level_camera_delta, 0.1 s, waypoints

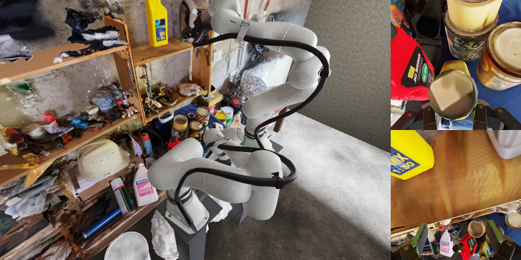R -43 383 1139, -61 75 27, 76 45 48, 86. L 6 897 911, -65 60 46, 58 1 81, 39. Camera 976, 0 66 75, 100 0 0

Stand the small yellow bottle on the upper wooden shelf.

R520570470487511505500 L500430490502502503480
